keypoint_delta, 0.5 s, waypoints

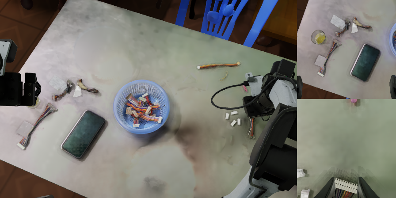R 352 850 345, 5 99 14, 99 -7 15, 26. L -303 554 281, 4 89 46, 100 -2 -5, 98. Camera 872, 0 91 42, 100 0 0

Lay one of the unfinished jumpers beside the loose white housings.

R501507496483501495511500501 L500500500
